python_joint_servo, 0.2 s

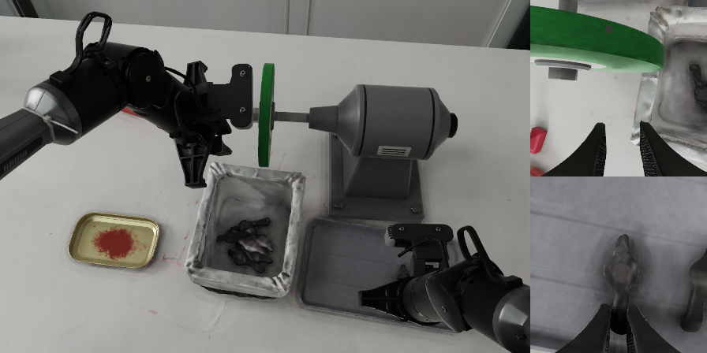R joints 22 90 -31 -11 22 25, 249 -217 22, 26 2 -96, 9 -100 0, 11. L joints -27 106 -86 -15 48 67, 404 65 159, 31 -33 -89, -95 -12 -29, 23. Camera 1 -38 724, 53 6 -85, 10 -99 0
right.servo_j([0.384, 1.565, -0.544, -0.187, 0.380, 0.445])
right.gripper.move(0.011)
left.servo_j([-0.470, 1.856, -1.494, -0.269, 0.845, 1.163])
left.gripper.move(0.023)

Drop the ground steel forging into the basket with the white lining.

right.servo_j([0.393, 1.486, -0.631, -0.135, 0.500, 0.347])
right.gripper.move(0.000)
left.servo_j([-0.420, 1.884, -1.553, -0.355, 0.848, 1.274])
left.gripper.move(0.024)
